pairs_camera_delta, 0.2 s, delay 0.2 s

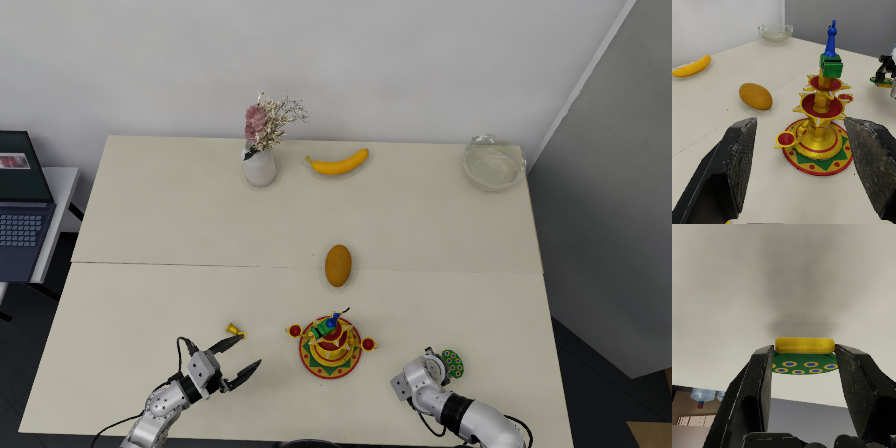R 230 315 1025, 43 22 88, -45 -79 41, 36. L -169 243 898, 78 -47 42, 61 70 -37, 54. Camera 1107, -2 -46 -89

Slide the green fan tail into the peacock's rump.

R: position x=-10 y=+2 z=-4 rotation rx=-2.0 ry=-3.6 rz=+1.3 grip=-36 | L: position x=+0 y=+0 z=+0 grip=+1
